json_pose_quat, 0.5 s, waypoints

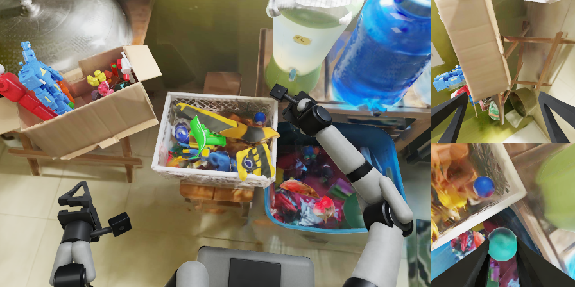R 603 -75 495, 39 25 -89, 83 -51 22, 29. L 226 439 685, 85 25 -47, -49 2 -87, 89. Camera 79 67 1388, 40 9 -91, 9 -99 -6
{"right": {"position": [0.603, -0.075, 0.495], "rotation": [0.008, -0.835, -0.496, -0.236], "gripper": 0.029}, "left": {"position": [0.226, 0.439, 0.685], "rotation": [0.437, -0.645, 0.564, -0.275], "gripper": 0.089}}

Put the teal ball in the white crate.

{"right": {"position": [0.608, 0.005, 0.531], "rotation": [0.028, -0.792, -0.558, -0.244], "gripper": 0.024}, "left": {"rotation": [0.437, -0.644, 0.564, -0.275]}}
